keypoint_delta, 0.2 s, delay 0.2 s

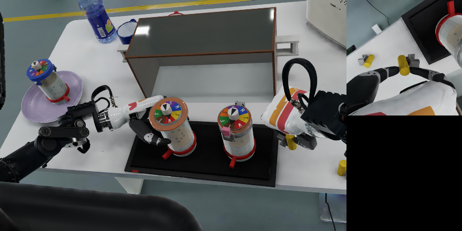R 79 603 370, 12 98 14, -71 -1 70, 15, tips -8 113 203, -9 152 206, -16 119 145, -37 124 145, -55 128 144. L -159 629 450, 70 23 -67, 69 -1 72, 65, tips -16 103 185, -14 193 188, 1 134 131, 21 141 129, 39 150 128. Camera 715, -20 77 60, 97 25 0

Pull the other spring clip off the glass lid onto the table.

R517564498490501497519501481t500500500i500500500m500500500 L500503499468501467531500533t500500500i500500500
